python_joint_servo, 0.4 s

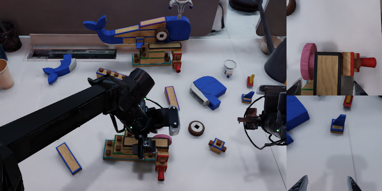R joints -8 95 53 2 -2 -4, 450 -354 92, 74 -6 -67, -5 -100 4, 45. L joints -37 120 104 -55 20 52, 348 -32 106, 0 -46 -89, -100 2 -1, 59. Camera 6 2 707, 64 0 -77, 1 -100 1
right.servo_j([-0.138, 1.663, 0.931, 0.028, -0.032, -0.078])
right.gripper.move(0.045)
left.servo_j([-0.640, 2.100, 1.820, -0.959, 0.346, 0.901])
left.gripper.move(0.059)

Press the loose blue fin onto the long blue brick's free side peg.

right.servo_j([-0.126, 1.877, 0.963, 0.343, 0.026, -0.011])
right.gripper.move(0.046)
left.servo_j([-0.583, 2.038, 1.811, -0.939, 0.361, 0.848])
left.gripper.move(0.053)
